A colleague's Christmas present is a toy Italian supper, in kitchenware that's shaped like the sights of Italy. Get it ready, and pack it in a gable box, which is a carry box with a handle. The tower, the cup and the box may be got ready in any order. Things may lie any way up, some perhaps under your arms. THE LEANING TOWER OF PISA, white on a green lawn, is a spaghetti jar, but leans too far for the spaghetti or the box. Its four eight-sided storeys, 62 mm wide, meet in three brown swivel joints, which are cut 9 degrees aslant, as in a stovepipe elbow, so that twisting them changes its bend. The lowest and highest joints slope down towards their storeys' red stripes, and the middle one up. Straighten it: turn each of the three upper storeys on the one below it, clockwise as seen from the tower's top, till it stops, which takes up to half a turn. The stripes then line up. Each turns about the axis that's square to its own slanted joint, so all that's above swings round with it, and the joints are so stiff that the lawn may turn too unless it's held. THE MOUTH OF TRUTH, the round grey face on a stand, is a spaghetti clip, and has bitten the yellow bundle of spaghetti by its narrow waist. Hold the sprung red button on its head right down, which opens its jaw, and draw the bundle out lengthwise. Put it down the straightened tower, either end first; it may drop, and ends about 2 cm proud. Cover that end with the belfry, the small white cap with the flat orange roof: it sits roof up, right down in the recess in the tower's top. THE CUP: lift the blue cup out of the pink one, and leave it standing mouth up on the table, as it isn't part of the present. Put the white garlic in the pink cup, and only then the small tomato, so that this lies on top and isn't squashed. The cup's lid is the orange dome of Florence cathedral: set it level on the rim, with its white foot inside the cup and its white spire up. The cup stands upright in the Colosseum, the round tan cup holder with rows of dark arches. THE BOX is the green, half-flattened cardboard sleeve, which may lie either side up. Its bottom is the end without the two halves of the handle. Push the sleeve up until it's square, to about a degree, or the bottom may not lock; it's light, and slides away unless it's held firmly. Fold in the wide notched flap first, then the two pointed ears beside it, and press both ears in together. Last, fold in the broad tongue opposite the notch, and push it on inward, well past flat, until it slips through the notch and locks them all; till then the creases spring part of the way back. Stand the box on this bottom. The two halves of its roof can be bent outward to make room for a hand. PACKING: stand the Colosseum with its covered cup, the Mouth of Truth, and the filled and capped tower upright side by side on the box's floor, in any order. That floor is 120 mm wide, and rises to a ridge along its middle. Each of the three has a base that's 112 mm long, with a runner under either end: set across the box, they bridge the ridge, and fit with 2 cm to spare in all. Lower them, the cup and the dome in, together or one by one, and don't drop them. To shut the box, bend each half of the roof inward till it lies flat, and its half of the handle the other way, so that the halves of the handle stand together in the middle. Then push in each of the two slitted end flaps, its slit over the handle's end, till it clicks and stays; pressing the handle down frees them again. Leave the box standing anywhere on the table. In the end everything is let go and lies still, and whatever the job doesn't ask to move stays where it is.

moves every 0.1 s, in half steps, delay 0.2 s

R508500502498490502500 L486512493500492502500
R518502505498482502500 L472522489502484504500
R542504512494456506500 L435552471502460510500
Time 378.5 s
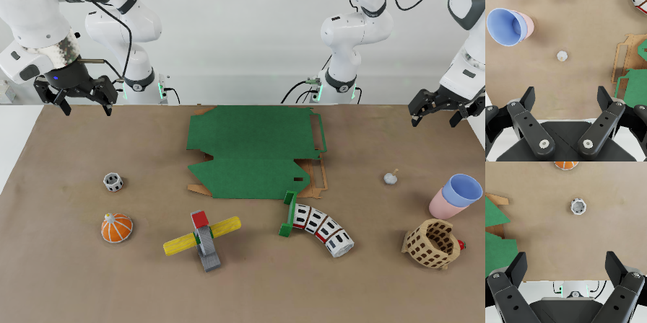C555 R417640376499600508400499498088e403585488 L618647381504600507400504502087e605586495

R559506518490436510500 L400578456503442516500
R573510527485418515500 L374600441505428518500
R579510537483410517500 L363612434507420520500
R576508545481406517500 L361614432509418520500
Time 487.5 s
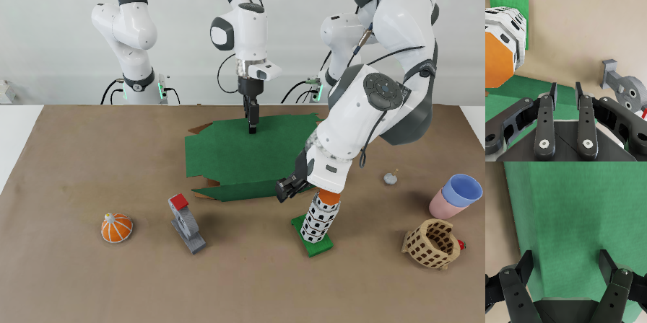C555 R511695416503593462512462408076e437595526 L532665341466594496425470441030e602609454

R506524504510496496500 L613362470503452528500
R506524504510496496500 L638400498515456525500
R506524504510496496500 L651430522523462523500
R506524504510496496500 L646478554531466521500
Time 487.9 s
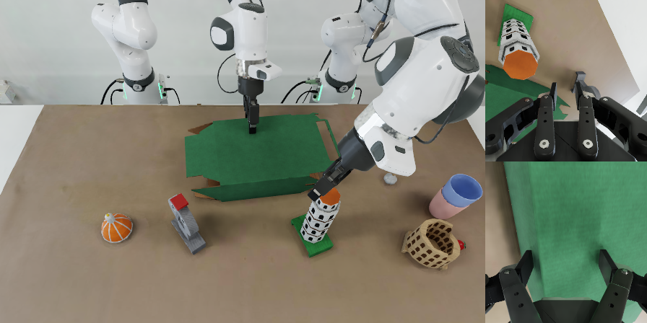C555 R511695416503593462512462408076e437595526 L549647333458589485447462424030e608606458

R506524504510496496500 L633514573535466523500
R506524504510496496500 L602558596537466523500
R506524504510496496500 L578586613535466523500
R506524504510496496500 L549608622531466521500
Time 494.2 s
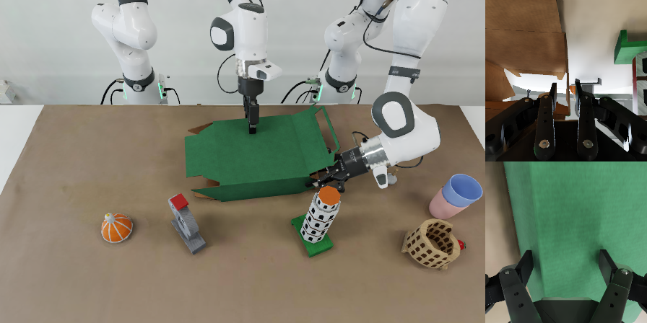C555 R511695416503592462512462408076e437595526 L548701373417556493514508401030e614594475

R506524506510496496500 L480520495
R506524506510496496500 L488510494
R506524506510496496500 L492504494
R506524506510496496500 L494504494
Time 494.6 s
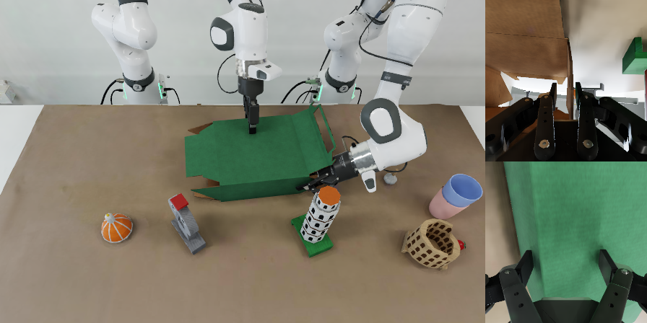C555 R511695416503592462512462408076e437595526 L545705374417556494514510401030e614596472

R506524506510496496500 L494504496
R506524506510496496500 L494504498
R506524506510496496500 L496504498
R506524506510496496500
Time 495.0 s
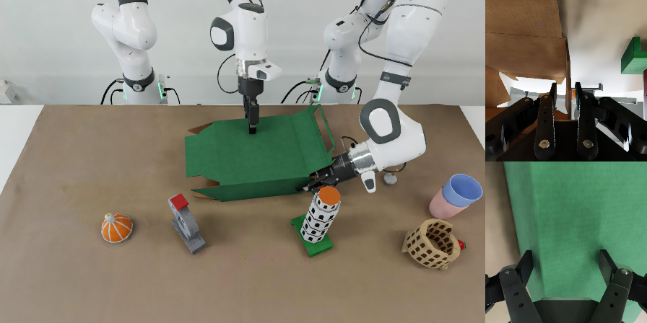C555 R511695416503592462512462408076e437595526 L544705373418556492515509402030e614596472

R506524506510496496500
R506524506510496496500
R506524506510496496500
R506524506510496496500
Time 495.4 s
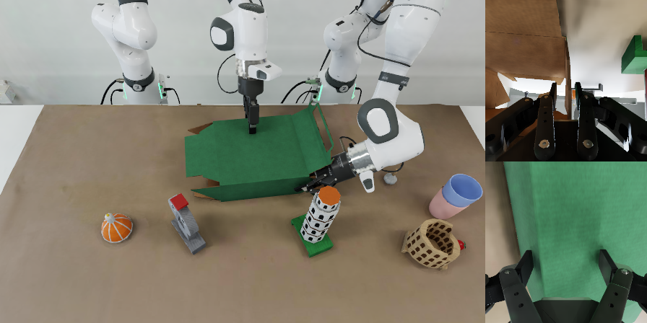C555 R511695416503592462512462408076e437595526 L544705373418557492515509402030e613596471

R506524506510496496500 L502500500500500500470
R506524506510496496500 L500500502500500500470
R506524506510496496500 L500500502500500500470
R506524506510496496500 L500500502500500500485
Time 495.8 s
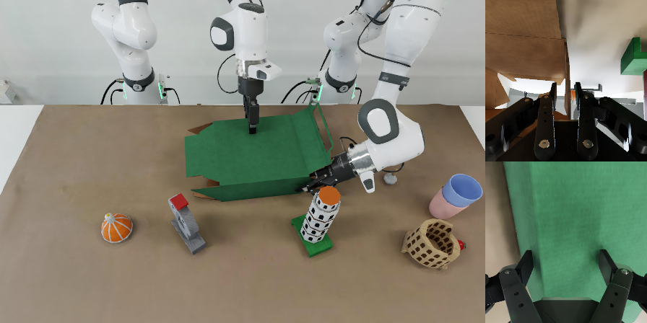C555 R511695416503592462512462408076e437595526 L544706373418557492515509402015e613596471

R506526506510498496500 L498498506
R506526506510498496500 L498498506
R506526506510498496500 L498498506
R506526506510498496500 L498498506
R506526506510498496500 L498500506
R506526506510498496500 L498500506
R506526506510498496500 L498500506
R506526506510498496500 L498500506
R506526506510498496500 L498500506
R506526506510498496500 L498500506
R506526506510498496500 L498500506
R506526506510498496500 L498500506
R506526506510498496500 L498500506
R506526506510498496500 L498500506
R506526506510498496500 L498500506
R506510512510498496512 L498500506
R505494518510498496512 L498500506
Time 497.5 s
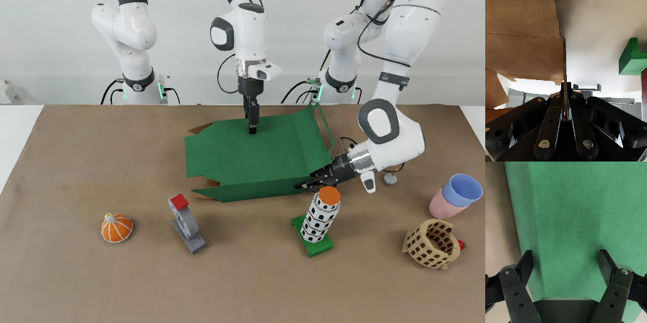C555 R511695416503592462512462408076e437595526 L544706372418557492516508402004e613596471

R501454532510498494511 L498500506
R500410540510496492500 L504498496
R465396523513494480500 L508498492
R464426509513494480500 L508498492
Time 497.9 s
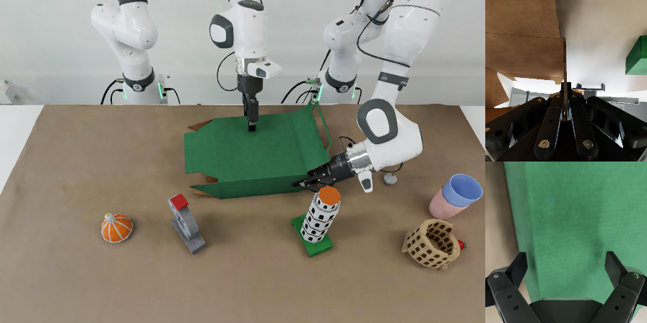C555 R510690419503593464512464408087e433594528 L543706374418556493514509401004e613596471

R427440483515492471500 L508498492
R390466460520492461500 L510498496
R358474442522490451500 L510498502498498498496
R339484430524490445500 L511498514494498498495
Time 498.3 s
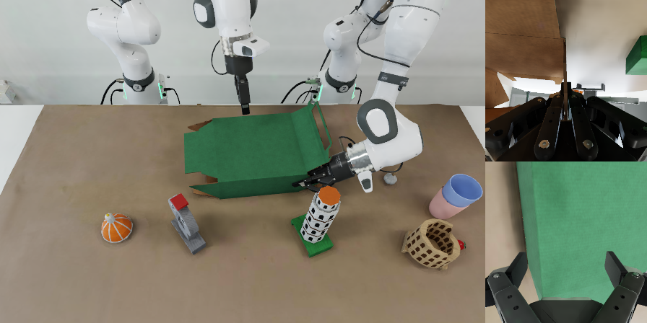C555 R502676418519594471510469406087e420590531 L543706374418556493514509401004e613596471

R335496427524490443500e412474452 L513498529490498498496
R339516432528490443500e427474427 L514498543488500496496
R345530434530488441500 L514500553486502493496
R374582441535486437500 L512500549488502494496
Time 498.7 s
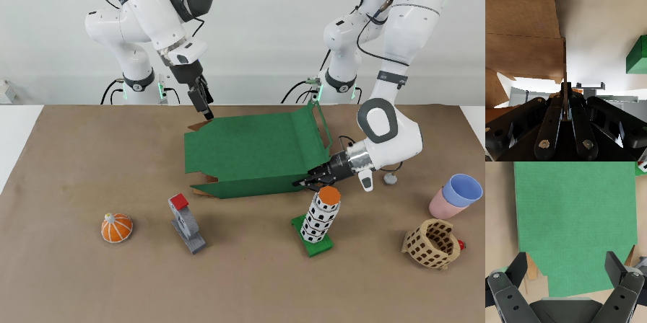C555 R476669407549586482507476403087e407587527 L543706375417555491515506401004e612595473

R398630442539484433500 L510500542490502494496
R442680454540484440500 L509508528494502496496
R471708463540484448500 L505516518494502496496
R493686466534486461500 L504524512
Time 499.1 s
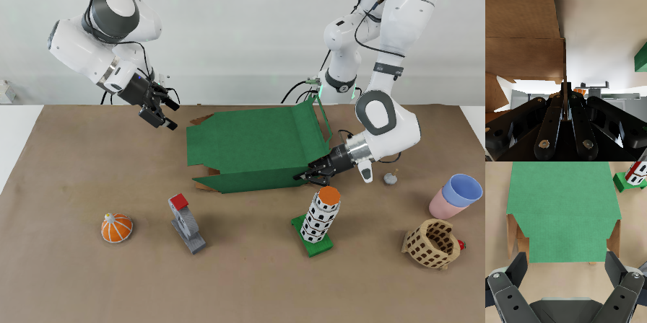C555 R458676402577563498509487401087e401585512 L544706381418556490514502401004e610593477

R501652468527488473500 L504532510
R501602472519494485500 L504532510
R497560478514496495500 L504532510
R493536484510500498500 L504532510
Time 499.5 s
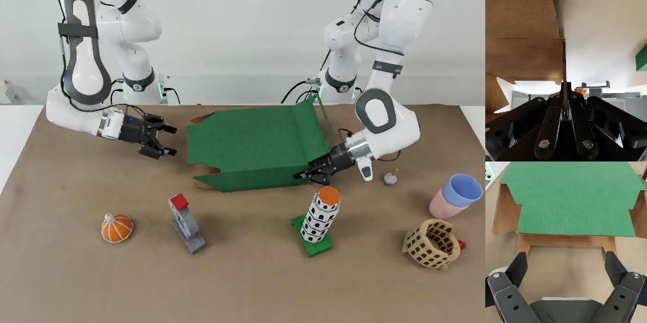C555 R458698400587548510514497401087e401586487 L544706381418556489514501401004e610592478

R490524490508500500500 L504532510
R490528494508500500500 L504532510
R488530498508502500500 L504532510
R490532500508500502500 L504532510
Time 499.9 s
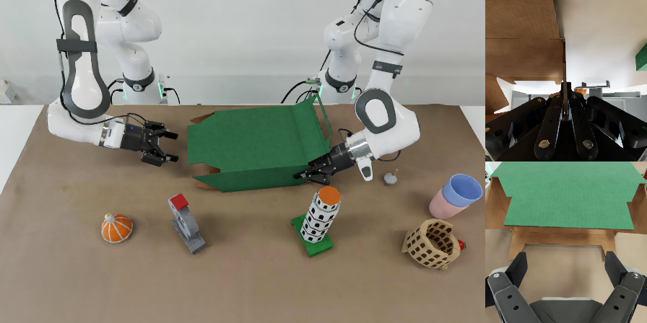C555 R458698398588547511514497401087e402587480 L544706381418556489514501401004e610592478

R494530500508500502500 L504532510
R498522500506498502500 L504532510
R502512498 L504532510
L504532510
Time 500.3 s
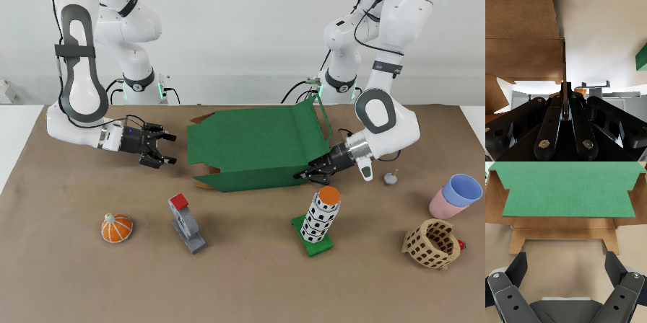C555 R456702398588546512513500401087e402588478 L544706381418556489514501401004e610592478

L504532510
R498494502 L504532510
R496496504 L504532510
R496496506 L504532510
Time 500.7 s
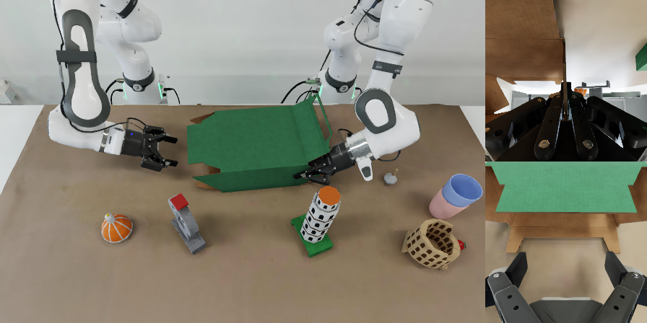C555 R457703397588547513514500401087e402589476 L544706381418556489514501401004e610592478

R498496506 L504532510
R500496504 L504532510
R500496504 L504532510
R500496504 L504532510
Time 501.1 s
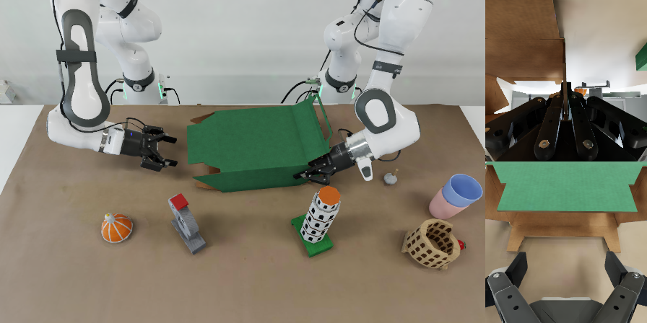C555 R457703398587547513515501401087e402589476 L544706381418556489514501401004e610592478

R510496504 L504532510
R518498507 L504532510
R542500510 L504532510
R562502510 L504532510
R582506511 L504532510
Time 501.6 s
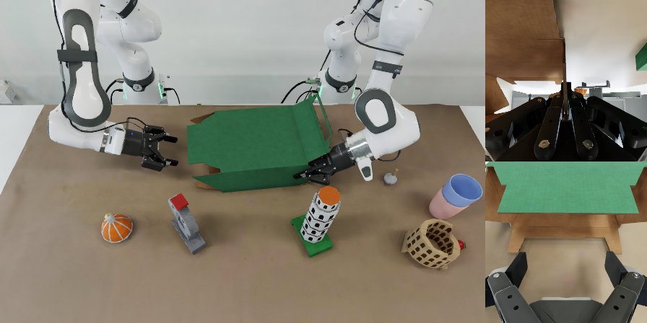C555 R458702398587547514516501401087e402589477 L544706381418556489514501401004e610592478

R594510510498506500500 L504532510
R576492507498506500500 L504532510
R552474506498506500500 L504532510
R524452499498508500500 L504532510
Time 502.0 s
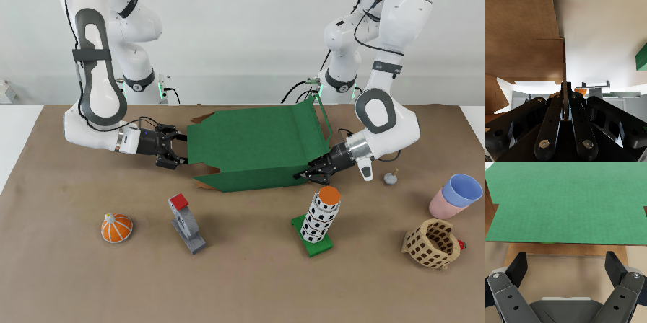C555 R470702400587547516518502402087e404588477 L544706381418556489514501401004e610592478

R510436492496510500500 L504532510
R512426494496508500500 L504532510
R514422501496506500500 L504532510
R524428507 L504532510
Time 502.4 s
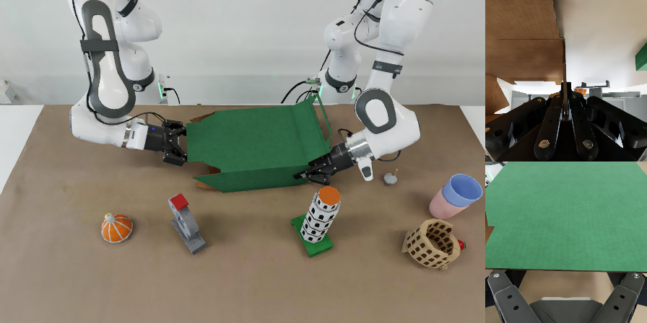C555 R473695399587547515516502401087e405587482 L544706381418556489514501401004e610592478

R530436511 L504532510
R529454513 L504532510
R526470513 L504532510
R518484509 L504532510
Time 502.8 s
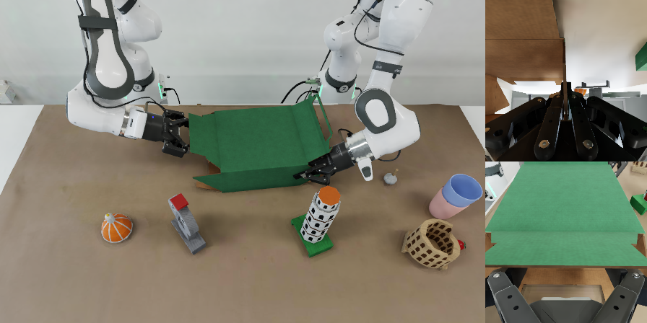C555 R476685399587547513514501401087e404585488 L544706381418556489514501401004e610592478

R512494506 L504532510
R508500504 L504532510
R506500504 L504532510
R506500504 L504532510
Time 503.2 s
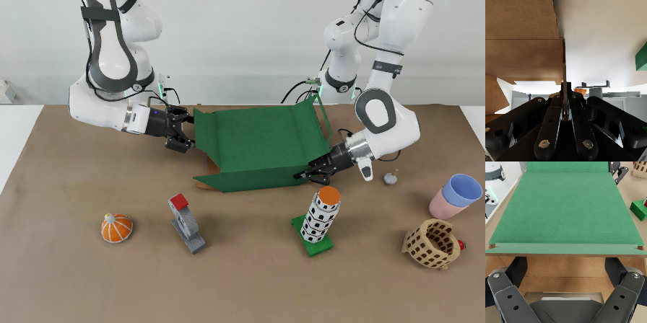C555 R477683400587547513515501401087e404585490 L544706381418556489514501401004e610592478

R506500504 L504532510
R504500502 L504532510
L504532510
L504532510
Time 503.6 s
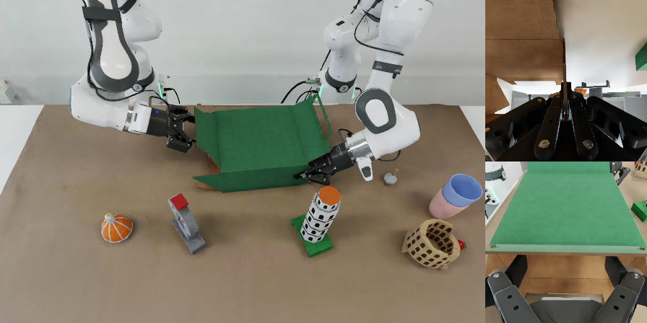C555 R478683401587547514515501401087e404585490 L544706381418556489514501401004e610592478

L504532510
L504532510
L504532510
L504532510
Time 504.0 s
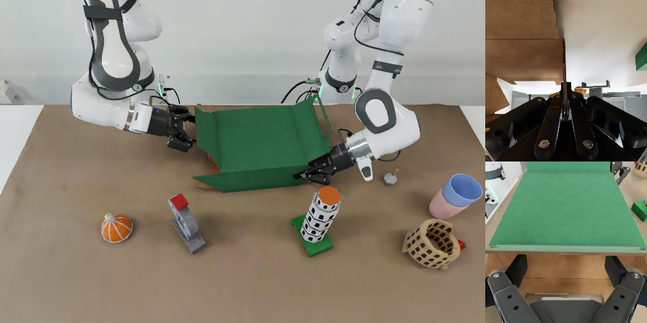C555 R478683401587548513515500401087e404585491 L544706381418556489514500401004e610592478

L504532510
L504532510
L504532510
L504532510
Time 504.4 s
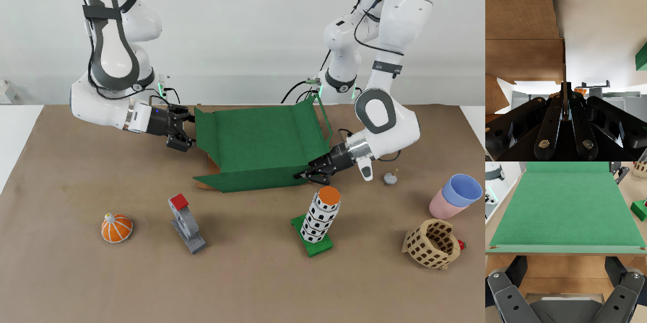C555 R478683401587547513514501401087e404585491 L544706381418556489514500401004e610592478

R504498500 L504532510
R508496500 L504532510
R516490501 L504532510
R524486501 L504532510
R526484501 L504532510
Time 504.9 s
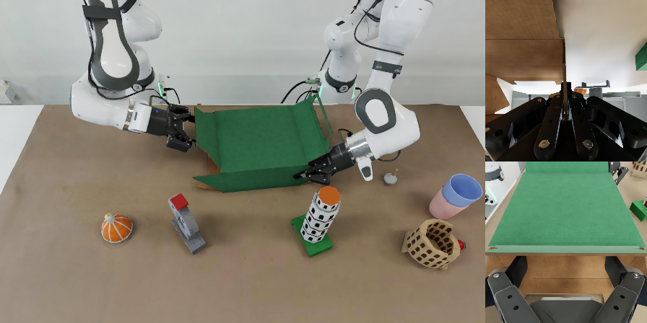C555 R478682401587547512514500401087e404585491 L544706381418556489514500401004e610592478

R524486501 L504532510
R508492500 L504532510
R492500500 L504532510
R458512498 L504532510
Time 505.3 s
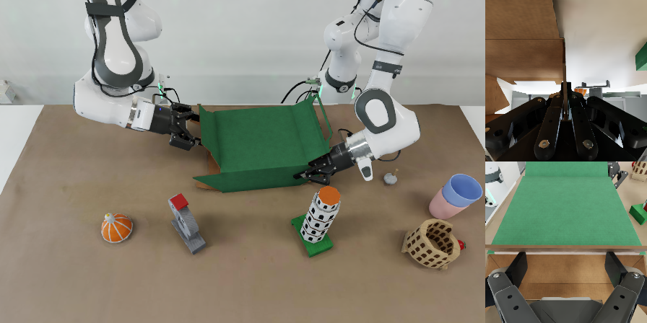C555 R481681401587547512514500401087e404585492 L544706381418556489514500401004e610592478

R426524497502498504500 L504532510
R394536498 L504532508502500496496
R378542501500494504500 L504532508506500496496
R391560514494484506500 L504532504512500498496
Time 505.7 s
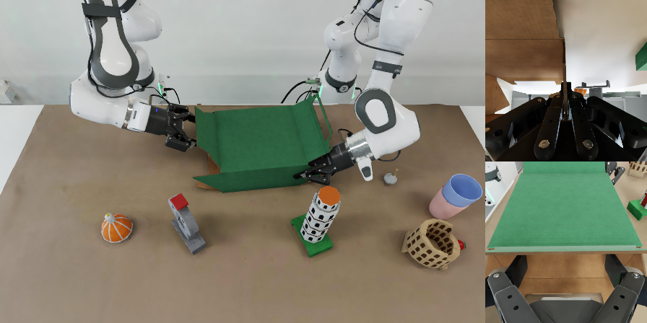C555 R474683400587548510511501401087e403585492 L544706381418556489514500401004e610592478

R413578527488474506500 L504532502520500499496
R460598540484462507500 L504532498528500501496
R498612548480452507500 L504532496534502501496
R520620549480448507500 L504532492536504503496
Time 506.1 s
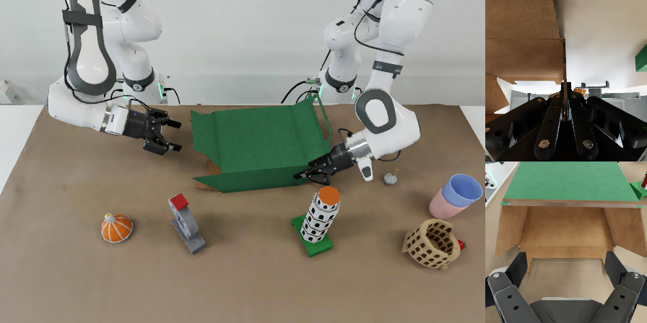C555 R460691402585551512517496401087e402585490 L544706381418556490515504401004e610593477

R530622547480448509500 L502532490536504503496
R523606531486462507500 L500532488534504503496
R511588514490472506500 L498532488534504503495
R500562502494482504500 L498532492528504503496
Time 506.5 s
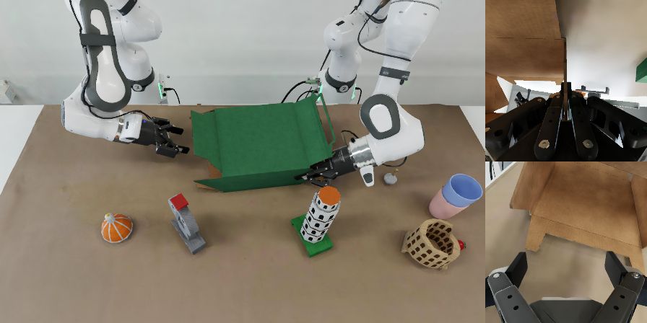C555 R464706410580556524536488407087e404587483 L545706380417555498515518403004e613595474

R494544494496486502500 L498530494524504501496
R494530490498490500500 L498530498516504501495
R496522490498490500500 L498530500512506498495
R496518488498490500500 L498528502510506496496
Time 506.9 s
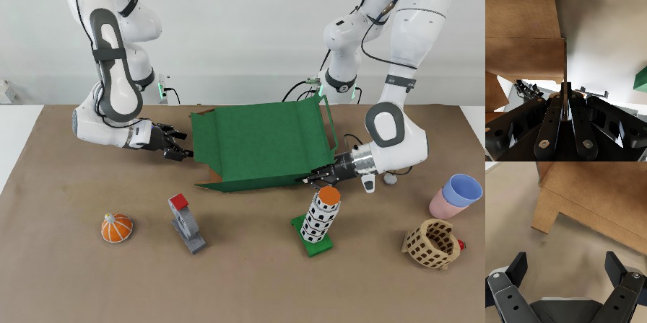C555 R464712411578557526540487409087e405588479 L545706378415553502515528405004e615597470

R496518488498490500500 L498528502508506496496
R496518488498490500500 L498528502508504496496
R496518488498490500500 L498528502506504498496
R496518490498492500500 L498528502506504498496
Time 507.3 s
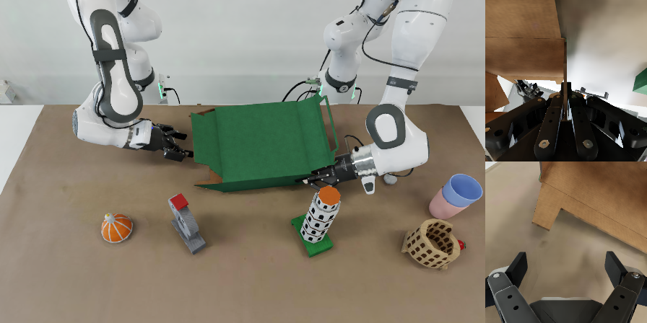C555 R464712411578557526540487409087e405588478 L545706378415553504514529405004e615598469

R498514494500494500500 L498528504506504496496
R498508498 L498528504504504496496
L498528504504504496496
R498494502 L498528504504504496496
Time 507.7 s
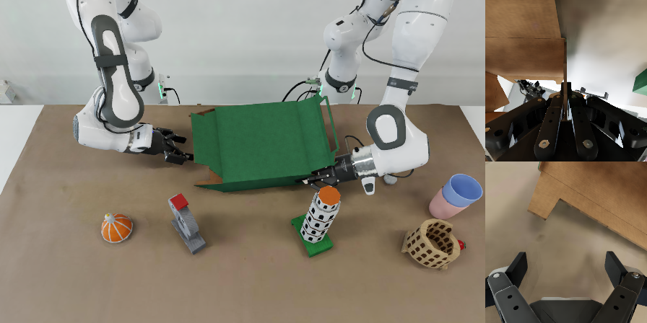C555 R464715410577558528543486411087e405590475 L545706378415553504514530406004e615598469

R500490504 L498528504504504496496
R500490504 L498528504504504496495
R500492506 L498528504504504496496
R500492504 L498528504504504496496
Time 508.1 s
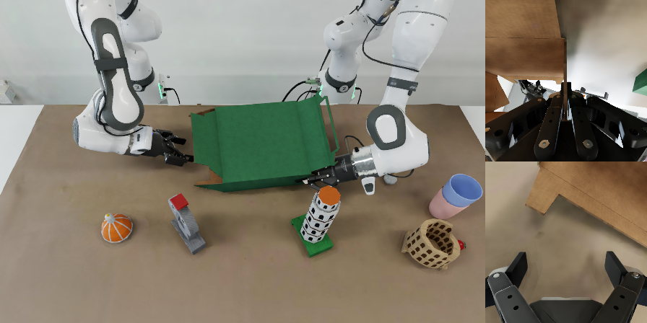C555 R464715409577557529543486411087e405590473 L545706378415553504514530406004e615598469

R500494504 L498528504504504496496
R504494504 L498528504504504496496
R510494506 L498528504504504496496
R524494509 L498528504504504496496
R536496511 L498528504504504496496
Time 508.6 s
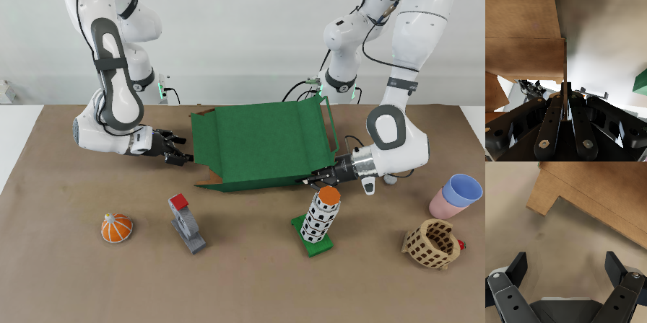C555 R464715410577557529544486411087e406590474 L545706378415553504514530406004e615598469

R548498512 L498528504504504496496
R556500510 L498528504504504496496
R560502506500506502500 L498528504504504496496
R560504506500508502500 L498528504504504496496
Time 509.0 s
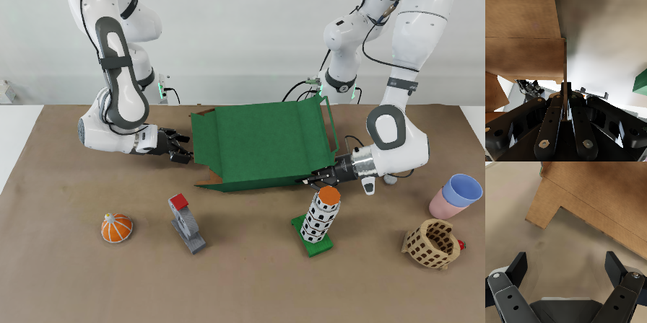C555 R469714412576557531546486413087e406590474 L545706378415553504514530406004e615598469

R548504502502510502500 L498528504504504496496
R538504500502510502500 L498528504504504496496
R524504499502510502500 L498528504502504496495
R520504499502510502500 L498528506500504496496
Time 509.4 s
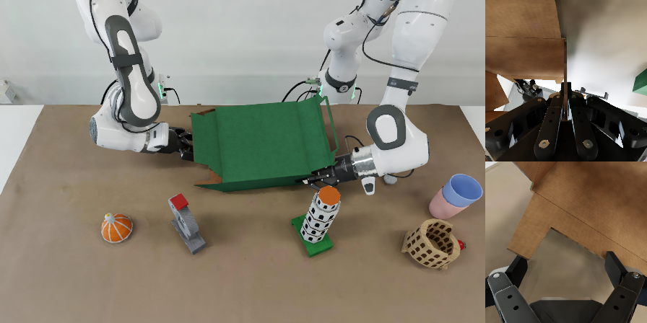C555 R475714413576557531547485413087e408590474 L545706378415553504514530406004e615598469

R518506499502510504500 L496528508492504496495
R518506499502510504500 L496528512484504493496
R518506499504510504500 L495528516474504493496
R516504499504510502500 L495528520468502491495
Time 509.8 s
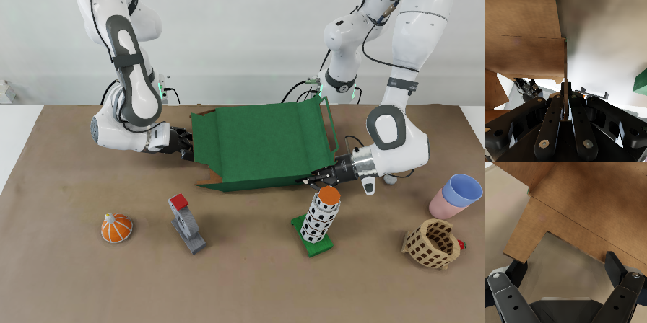C555 R476714413576557531547485413087e408590474 L545706378415553504513528405004e615598470

R510504500502508502500 L499528524466500489495
R504504502 L501528528467498487495
L503528528467498487495
L505530528469498487495
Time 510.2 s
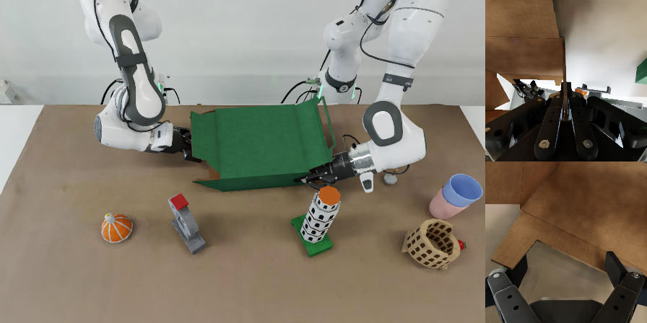C555 R478715413577557529544486411087e409590474 L544706378416553497512515402004e613596472

R496496500 L509530524474498489495
R496496500 L511530522480498489495
R500490500500500498500 L511532520486498489495
R506488502502500494500 L511532518492498492495
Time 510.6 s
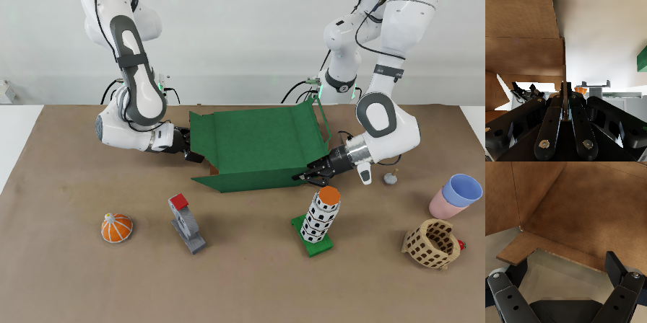C555 R478715413577557528543486411087e409590475 L543706380417554490513502401004e611593476

R520478505504498488500 L511532516494498492495
R532470507507498482500 L511532516496500492495
R544466508507498480500 L511532514496500492495
R552466506507496480500 L511532514496500492495
